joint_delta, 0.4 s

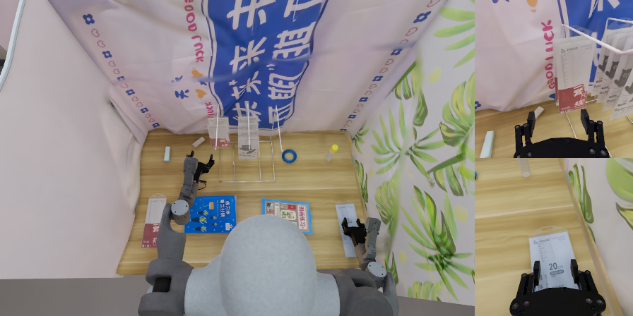R joints -56 20 22 -112 28 8 10, 263 -405 42, 82 -3 -57, -4 -100 -1, 47. L joints 20 15 0 -119 -12 23 -2, 466 224 194, 95 -14 -27, -15 -99 -2, 71. Camera 35 54 1211, 39 2 -92, 5 -100 -1

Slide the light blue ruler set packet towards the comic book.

R499493493518490478499499
